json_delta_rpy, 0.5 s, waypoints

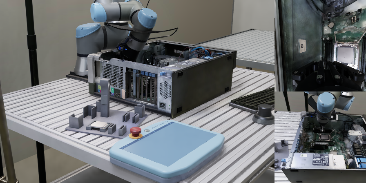R 252 -58 58, -46 1 -89, 89 -3 -46, 9. Camera 1328 -1275 496, -60 74 -30, 78 63 0

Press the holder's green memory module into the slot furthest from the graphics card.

{"arm": {"position": {"x": -4.5, "y": -0.2, "z": 0.7}, "rotation": {"roll": 0.1, "pitch": 2.7, "yaw": -0.1}}}
